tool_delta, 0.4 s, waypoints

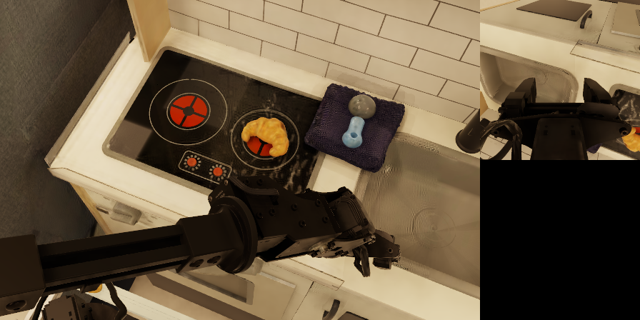R 114 483 143, 40 90 15, -89 35 28, 56. Camera 565, 0 89 45, 100 0 0

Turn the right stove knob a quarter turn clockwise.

R550518504523492495501
